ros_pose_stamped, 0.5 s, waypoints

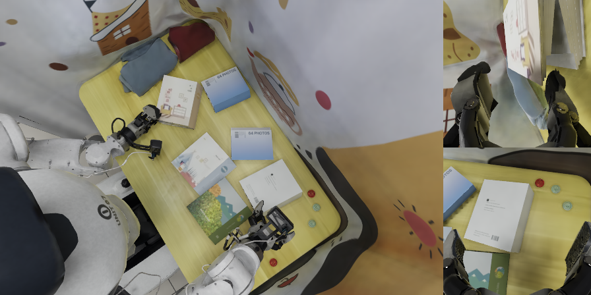R 454 -244 201, 80 13 -59, 16 -99 0, 120. L 302 273 82, 91 23 -34, -33 -8 -94, 60. Camera 348 -95 1086, 9 13 -99, 84 -54 0
right_pose: {position: {x: 0.4540, y: -0.2444, z: 0.2006}, orientation: {x: -0.888, y: -0.071, z: -0.453, w: 0.037}}
right_gripper: {position: 0.1202}
left_pose: {position: {x: 0.3020, y: 0.2731, z: 0.0816}, orientation: {x: -0.645, y: 0.503, z: -0.354, w: 0.454}}
left_gripper: {position: 0.0596}

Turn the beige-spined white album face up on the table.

left_pose: {position: {x: 0.3201, y: 0.2770, z: 0.0631}, orientation: {x: -0.665, y: 0.480, z: -0.374, w: 0.433}}
left_gripper: {position: 0.0246}
